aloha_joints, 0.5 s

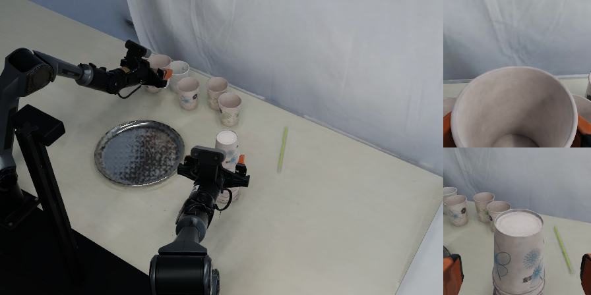R joints 23 54 -13 27 -27 -22, 276 -183 224, 93 30 -22, 31 -95 0, 91. L joints -13 117 -67 -15 -23 14, 544 200 145, 92 -9 -37, -10 -100 -1, 67. Camera -496 -666 1215, 59 36 -72, 53 -85 0
[-0.232, 2.048, -1.172, -0.269, -0.399, 0.247, 0.67, 0.400, 0.935, -0.227, 0.464, -0.463, -0.376, 0.92]

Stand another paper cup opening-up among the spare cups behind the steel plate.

[-0.233, 2.140, -1.151, -0.212, -0.527, 0.175, 0.61, 0.364, 1.005, -0.271, 0.361, -0.473, -0.289, 0.92]
